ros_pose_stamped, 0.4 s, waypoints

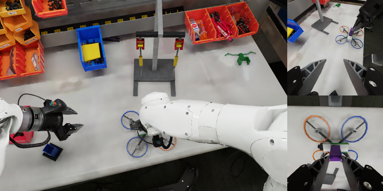R 395 -1 93, 27 1 -96, -2 100 0, 29. L 432 246 169, 18 -59 -79, -95 -30 1, 46. Camera 85 87 916, 46 -10 -88, -22 -98 0
right_pose: {position: {x: 0.3950, y: -0.0008, z: 0.0930}, orientation: {x: -0.010, y: 0.991, z: 0.004, w: 0.135}}
right_gripper: {position: 0.0294}
left_pose: {position: {x: 0.4321, y: 0.2456, z: 0.1692}, orientation: {x: 0.764, y: -0.557, z: 0.259, w: 0.196}}
left_gripper: {position: 0.0464}

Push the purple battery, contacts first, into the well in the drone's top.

right_pose: {position: {x: 0.3964, y: -0.0004, z: 0.0764}, orientation: {x: -0.007, y: 0.991, z: 0.004, w: 0.136}}
right_gripper: {position: 0.0000}
left_pose: {position: {x: 0.4316, y: 0.2451, z: 0.1686}, orientation: {x: 0.765, y: -0.557, z: 0.258, w: 0.196}}
left_gripper: {position: 0.0467}
